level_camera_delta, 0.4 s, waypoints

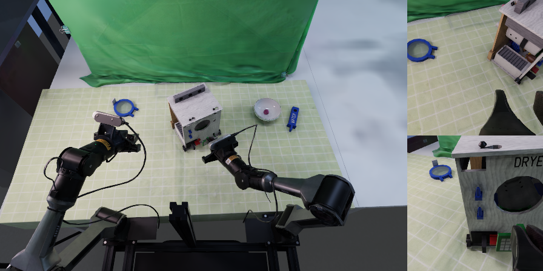R 28 777 415, -51 35 78, 85 7 52, 6. L -229 646 364, 26 68 69, 95 -4 -32, 32. Camera 934, 0 87 49, 100 0 0

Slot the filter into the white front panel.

R496498532514506499494 L500500500500500500501
